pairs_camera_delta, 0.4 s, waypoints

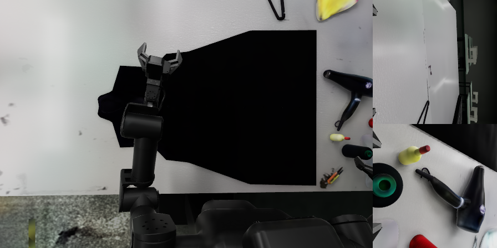R 799 139 947, -17 -70 69, 98 -16 8, 93. L -82 -274 736, 14 -95 29, 98 18 11, 107. Camera 968, 9 0 -100

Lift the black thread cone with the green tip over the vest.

R: position x=-3 y=-12 z=+12 rotation rx=+0.0 ry=+0.0 rz=-0.1 grip=-5
